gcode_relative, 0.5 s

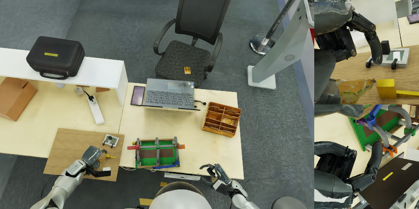R 257 -182 237, 4 95 -30, 92 9 39, 37, tips 26 106 128, 18 149 137, 2 107 74, -19 110 78, -39 109 74. L 361 355 60, 23 -26 -94, -93 22 -29, 25, tips 55 -113 114, 58 -145 129, 28 -105 68, 7 -114 72, -12 -119 68. Camera 74 43 1320, 46 1 -89, 5 -100 1

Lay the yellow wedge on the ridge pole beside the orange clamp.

T1 G91 G1 X0.0 Y0.0 Z0.0 A0.0 B0.0 C0.0 S40.4
T2 G91 G1 X0.4 Y-2.6 Z-9.9 A0.0 B0.2 C0.5 S30.5
